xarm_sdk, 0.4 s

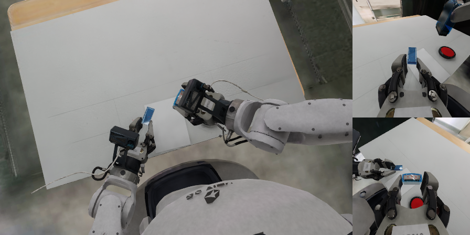R 345 -25 140, 58 65 -49, 74 -67 -1, 49. L 328 78 60, 79 -57 -22, -57 -82 9, 22. Camera 176 39 951, 15 -5 -99, -30 -95 0
right.set_servo_cartesian([345.3, -25.4, 139.5, -179.1, -60.9, 47.3])
right.set_gripper_position(329)
left.set_servo_cartesian([328.2, 77.7, 60.2, 157.8, -76.2, -13.3])
left.set_gripper_position(148)

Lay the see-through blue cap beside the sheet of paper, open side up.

right.set_servo_cartesian([324.7, -58.2, 121.3, -179.2, -59.9, 44.5])
right.set_gripper_position(238)
left.set_servo_cartesian([317.3, 99.5, 57.7, 170.8, -68.9, -27.1])
left.set_gripper_position(47)
